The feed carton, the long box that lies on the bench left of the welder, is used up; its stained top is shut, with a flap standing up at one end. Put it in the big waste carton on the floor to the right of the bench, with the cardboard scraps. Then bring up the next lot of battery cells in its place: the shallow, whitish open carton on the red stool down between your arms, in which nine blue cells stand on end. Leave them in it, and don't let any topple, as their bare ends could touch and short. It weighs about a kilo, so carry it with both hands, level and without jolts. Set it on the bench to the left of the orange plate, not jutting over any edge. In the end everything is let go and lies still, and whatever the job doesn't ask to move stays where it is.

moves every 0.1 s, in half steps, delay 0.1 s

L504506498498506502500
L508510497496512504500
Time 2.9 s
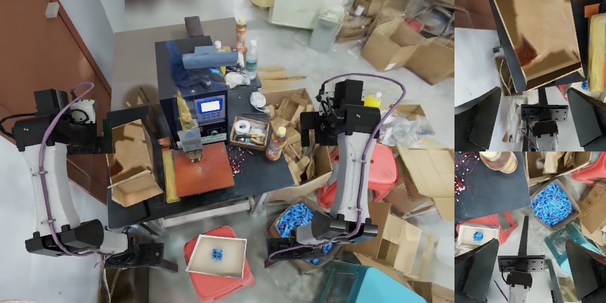C560 R572657352500587549600498503087 L398659345495587549600502508087

L519522494489528509500
L529530489487542515500
L542540484482558518492
L544546480480566522492
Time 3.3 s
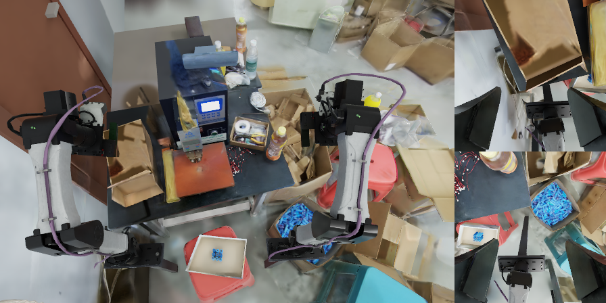C560 R572657352500587549600498503087 L401663345498590544600505494085

L542542476480570524486
L541538474482572524491
L537538473482572524486
L533540473480572526490
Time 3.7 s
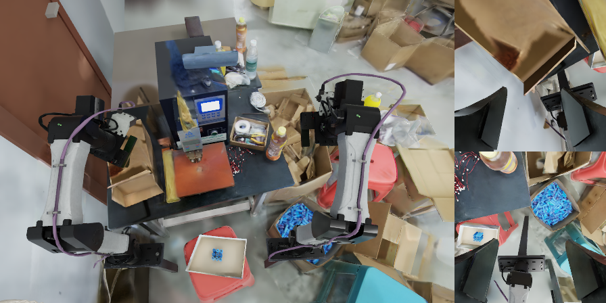C560 R572657352500587549600498503087 L409672343504595532591510459069

L530544475480572526488
L528546476480572526494
L520546482482564522500
L515542489484556521500
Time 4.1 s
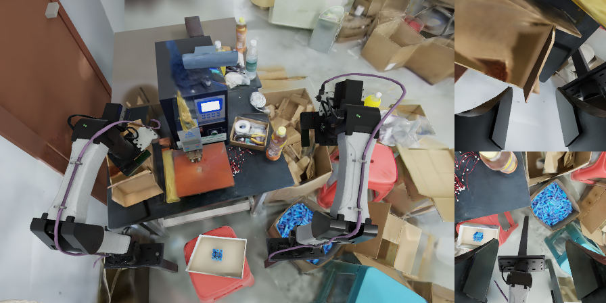C560 R572657352500587549600498503087 L416680340504598519569512428056

L506530497490542517500
L504524500493534513500
L498516500493522509500
L496510500495512508500
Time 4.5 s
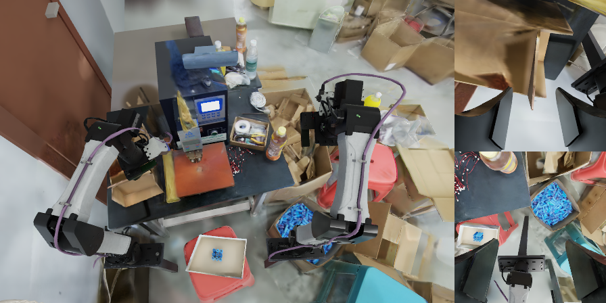C560 R572657352500587549600498503087 L418684339501599515551512415056

L496506498495508506500
L496506496495506506500
L497506494493504505500
L497506492493504505500
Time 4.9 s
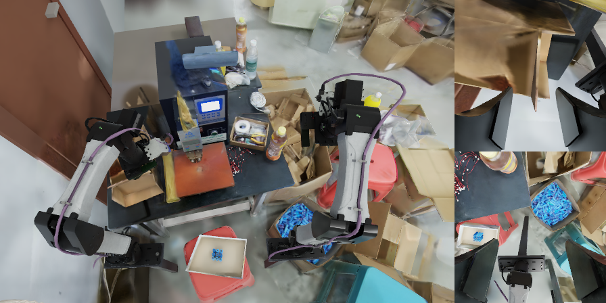C560 R572657352500587549600498503087 L418685340501599515549513414056

L497506494494502503500
L497502494
L497502494
L499500494
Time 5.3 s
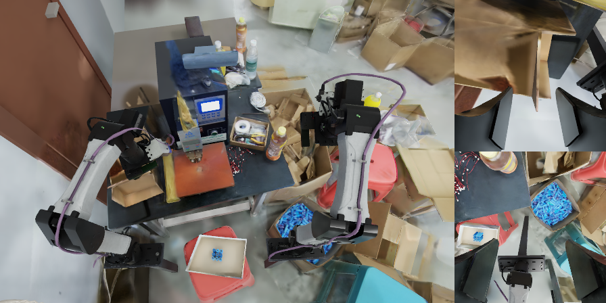C560 R572657352500587549600498503087 L418685340500599514547513413056

L499500494
L499500494
L499500494
L499500494
L499500494
L499500494
L498500496
hold
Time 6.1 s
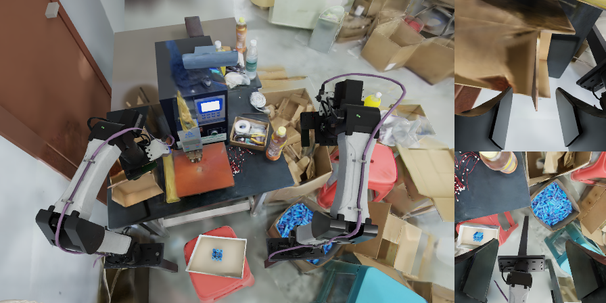C560 R572657352500587549600498503087 L418685340499599513547512413056

hold
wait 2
L500510500500502500500
L500520500
L500544502502504500491
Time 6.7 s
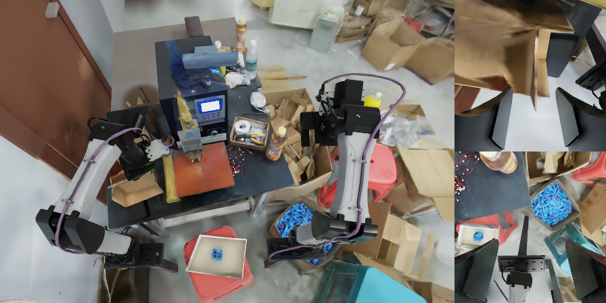C560 R572657352500587549600498503087 L417686339499599512547511413056

L501560510506504499491
L502556520512504497492
L505540529518502496500
L507512535522502496479
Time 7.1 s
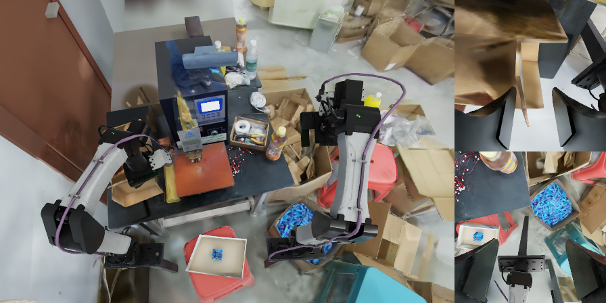C560 R572657352500587549600498503087 L416697335497600503546504411046

L507496533522502496481
L507488529522502496488
L506486521518500496500
L504486518516500495500
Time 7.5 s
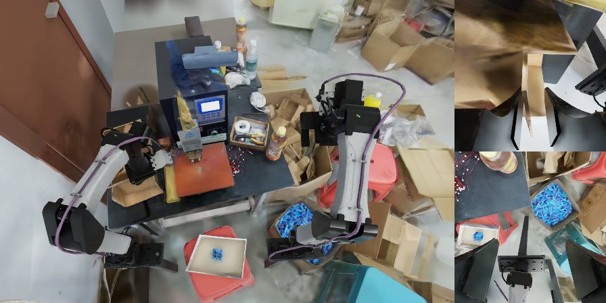C560 R572657352500587549600498503087 L417700337497600506546506411026

L504486518516500495500
L505490516514500495474
L505494510508500497474
L503500506504500498488
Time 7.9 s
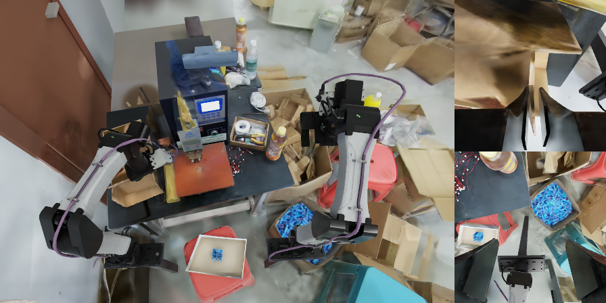C560 R572657352500587549600498503087 L417698339498599512546511412010

L502500502502500498492
L502500502500500500492
L502500502500500500492
R484500501506496499500 L500492500
R468498503510492499500 L498484498
R433496504524482496500 L495466490
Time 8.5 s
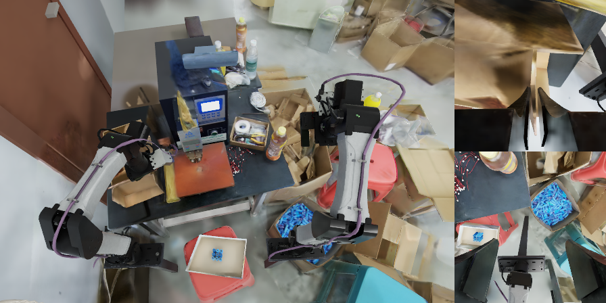C560 R571658353500587549600498505087 L417698339499599512545511412009

R405486502539476495500 L493448485504500498492
R386478500553470495500 L480422474506500499492
R381472507561468495500 L467402465510498499492
R380472515564468498500 L439392458516496499492
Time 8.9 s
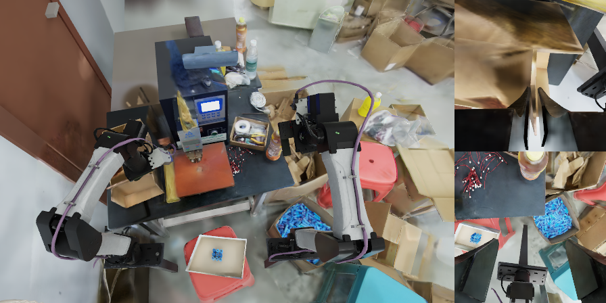C560 R555661351491580559597494524087 L417693337501599513546512412009

R379472523566470500500 L422394453520494498492
R377468523568472504493 L426400457529492493492
R376458521570472506493 L441404467535494487492
R370450516571472510491 L475408486542496480492
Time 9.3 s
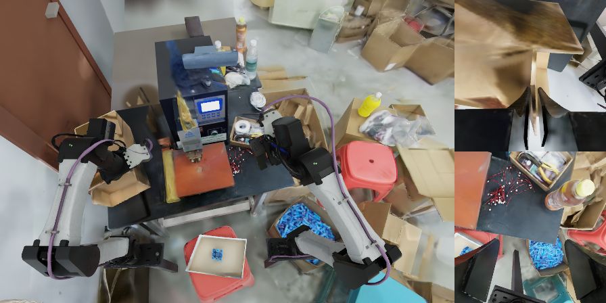C560 R533664349475564573588483545083 L405679331502597526554521419009

R364444512571472512495 L500410504545500474492
R359442503573472515493 L518412518547500470492
R357438499573472517495 L526412522551500468492
R356438491573474517492 L526412520553498467492
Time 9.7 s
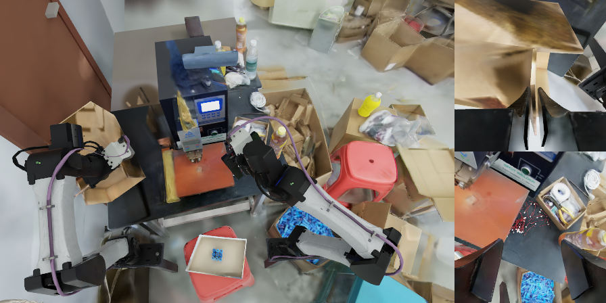C560 R509665347456543579575469558074 L402669329511590543563527427009

R353438487573474517495 L526408522557496467492
R349446480573476517492 L526408528559496469492
R352450475573476517495 L525408536561496471492
R358446475575478519492 L523414540559498473492
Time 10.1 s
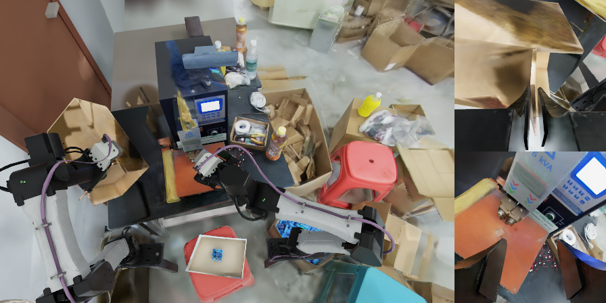C560 R483666342439519577563452561064 L405663328521578559573528437009

R364442474576478523495 L521422540554500477492
R373440485578480527494 L517436538546502480492
R380438491578480531500 L515442537542504484492
R395436505575480533500 L511446535537506489492
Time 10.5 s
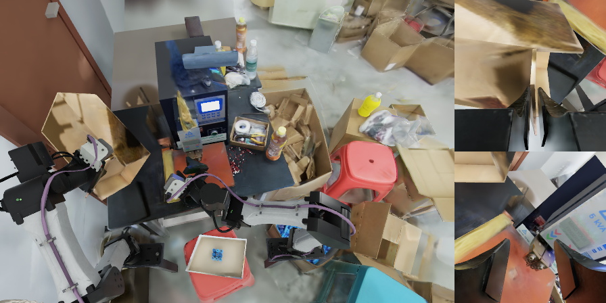C560 R460669339429496570555434551056 L407657329526564572580528447009

R403426511575476535500 L509446535535506493492
R422410521569478538500 L507450531530508499492
R441408529563480538500 L503454530528508501492
R464420521549482533500 L501458528526508502492
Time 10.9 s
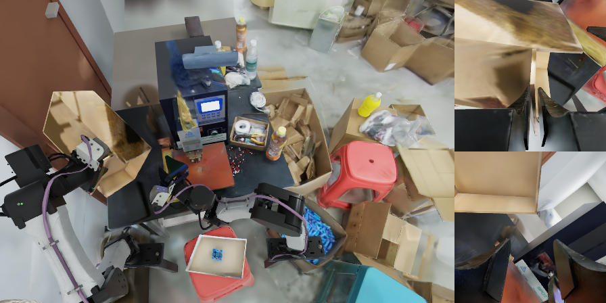C560 R443672343423473558554425537056 L409655330528559576582526449009

R475434512540484526500 L499460528524508504492
R486446499528488519500 L500460526524508506492
R493454493521492514500 L498462524522506506492
R497464490513494511500 L496468520518504506492
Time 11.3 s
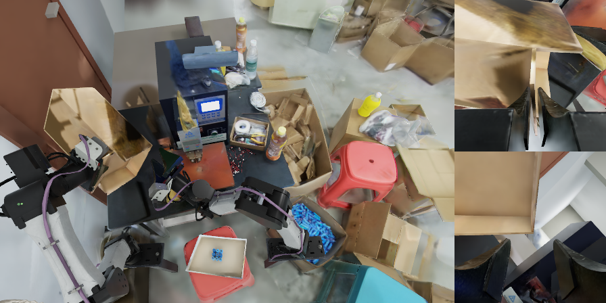C560 R439667347423458548559424529056 L409653331530555578582527449009

R497470494511496509500 L495474514514502505492
R496474496509498507500 L497482508510502505492
R496476498507498507500 L498486504506500505492
R498482500506498505500 L498492500
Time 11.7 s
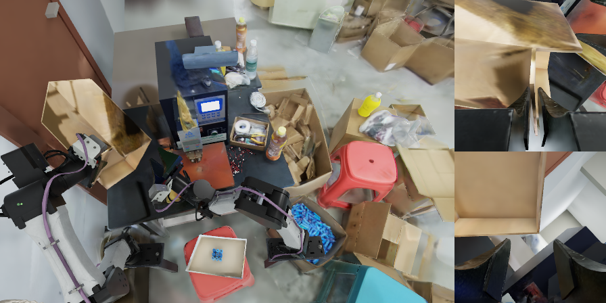C560 R439664346423455545560425527056 L409651334531551580581531449009

R500492500 L498494498
L500496498
hold
hold
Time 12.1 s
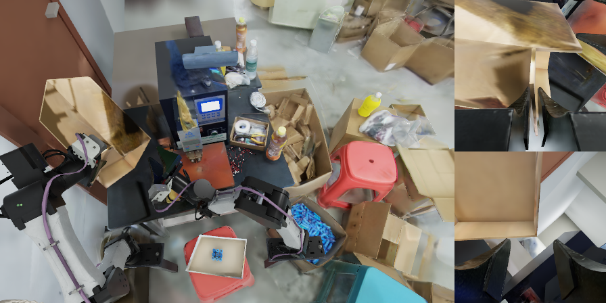C560 R439662346424453544561426526056 L409650334530550581580532450009

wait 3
L496502500
hold
hold
L498504500
L498504500
hold
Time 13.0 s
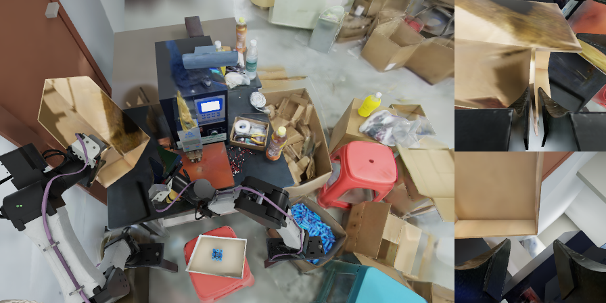C560 R439663346424453544561426526056 L409649334530550581580533450009

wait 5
R493492505496502500500
R489484511492504499500
R471472528488506497500
R456466542486506497500
R447466553486506495494
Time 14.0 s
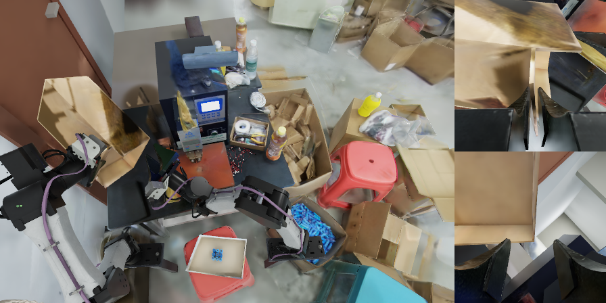C560 R436658347424452544562426526056 L409649334530550581580533450009

R440482563485506493494
R443512557485504489495
R447526549485502487500
R465534529487500487476
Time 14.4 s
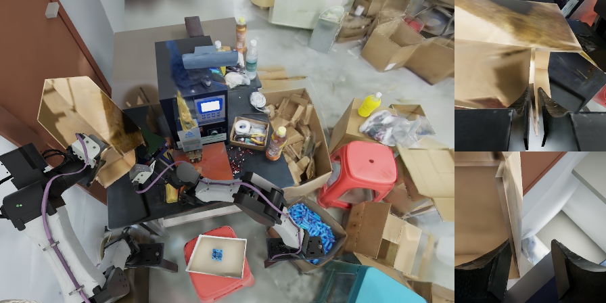C560 R428649356426451547564428526049 L408649334530550581580533450009

R480528516489500491477
R491520507491500493486
R494514503492500495500
R494512503494500497500
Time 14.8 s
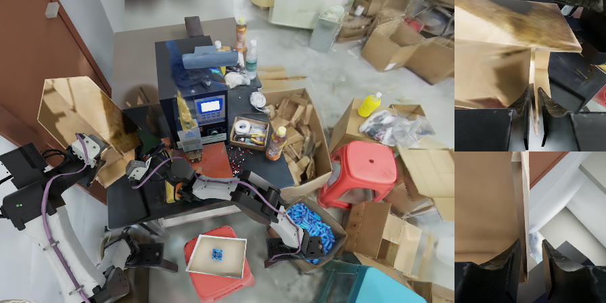C560 R426652358425455548562426528026 L408649334530550581580533450009

R496508502
R496506502496500500474
R498506502496500500474
R498504502498500500487
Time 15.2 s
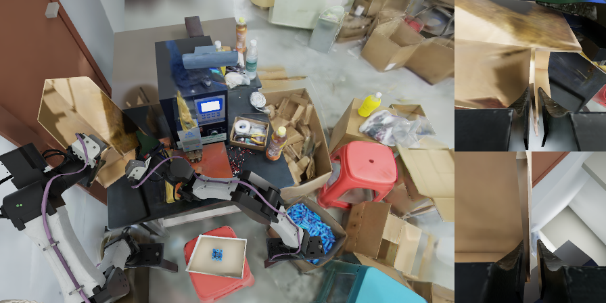C560 R425653358424457549560426529009 L409650334530550581580533450009

R502498502
R502498502498502502496
R502498502498502502496
R504498502
R504498502
R502498502
R502498502
R502498502
R504498502
R504498502
R502498502
R502498502
R502498502
R502498502
R502498502
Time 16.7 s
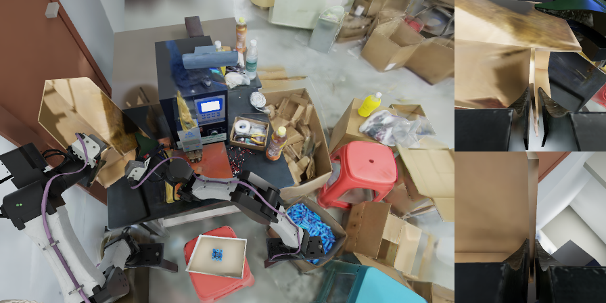C560 R424653358424458549560426530005 L409650334530550581580532450009

hold
hold
R502498502
hold
R502498502
hold
hold
hold
R502498502
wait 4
L502500500500500500522
L502500500500500500522
R502496500 L500500498500500500517
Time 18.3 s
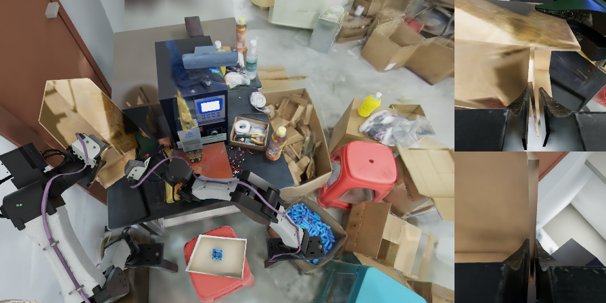C560 R425655359424460551560427531005 L408649334530550582579535450020

R499480488512496503495 L500508500495498493500
R496466478514492505495 L500512502493498493500
R496464476515490507495 L502510500493498493500
R498464478513492507495 L500508498493498493500
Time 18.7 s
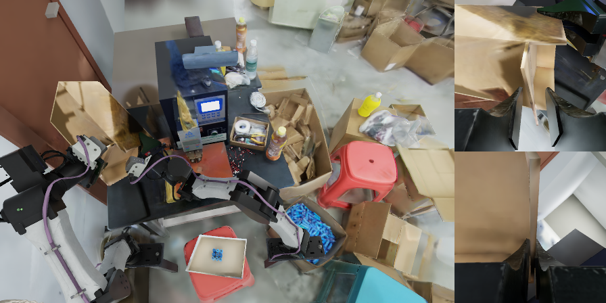C560 R425658362425463555560426532005 L409648333529548583578538451029

R500468480513492507495 L491496487498498500510
R501474486510496505495 L484484476504498504510
R501484492506498503495 L471450465513492511506
R500492496 L469420461523490514500
